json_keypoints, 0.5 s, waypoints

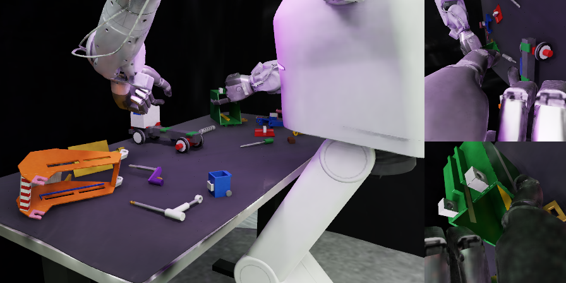R 562 -365 112, 74 -62 -26, -64 -77 0, 91, tips -52 -42 201, -53 -150 200, -18 -75 99, 1 -78 91, 19 -87 80. L 433 158 183, -39 -81 -44, 74 1 -67, 21, tips -42 81 195, -40 109 195, -17 75 101, 3 76 93, 21 82 84. Camera -227 922 338, 54 -80 -26, -83 -56 0
{"right": {"points": [472.7, -291.3, 143.3, 597.4, -322.4, 112.2, 526.2, -408.2, 111.9], "thumb": [-52.4, -42.5, 201.4], "index": [-53.2, -149.8, 199.9], "middle": [-17.5, -74.8, 99.2], "ring": [1.1, -78.5, 90.6], "little": [19.3, -86.8, 80.1]}, "left": {"points": [480.3, 255.2, 235.5, 448.5, 158.4, 168.9, 418.5, 158.0, 196.2], "thumb": [-41.7, 80.9, 195.2], "index": [-40.1, 108.7, 195.2], "middle": [-16.6, 74.7, 100.7], "ring": [2.8, 75.6, 92.7], "little": [20.6, 82.5, 84.1]}}

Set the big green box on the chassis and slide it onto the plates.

{"right": {"points": [478.4, -295.3, 141.2, 603.8, -325.5, 110.3, 531.3, -412.8, 109.8], "thumb": [-52.2, -43.0, 201.5], "index": [-52.8, -148.9, 200.0]}, "left": {"points": [480.1, 255.1, 235.5, 449.0, 158.3, 168.3, 417.9, 157.8, 196.6], "thumb": [-41.4, 81.6, 194.9], "index": [-40.1, 108.6, 195.1]}}
